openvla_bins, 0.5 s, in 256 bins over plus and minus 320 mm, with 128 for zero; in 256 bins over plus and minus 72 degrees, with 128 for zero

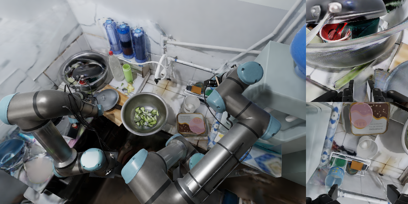R 331 -86 794, 4 3 100, -100 -6 4, 88. L -528 -57 1218, -2 -13 99, 100 2 2, 28. Camera 1077, -1 -49 -87

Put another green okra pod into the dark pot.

128 128 128 128 128 128 255 128 128 128 128 128 128 94
